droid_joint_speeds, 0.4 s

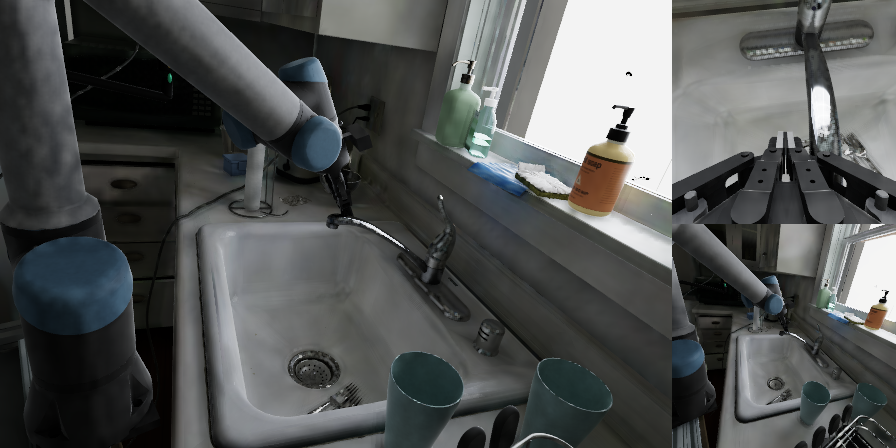R joints -179 -92 127 -148 -101 24, 489 100 153, 39 -18 -90, -41 -91 0, 1. Camera -38 -497 490, 59 69 -42, 80 -59 14

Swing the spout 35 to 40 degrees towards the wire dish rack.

[-0.20, -0.13, 0.12, -0.02, 0.18, -0.40, 0.99]
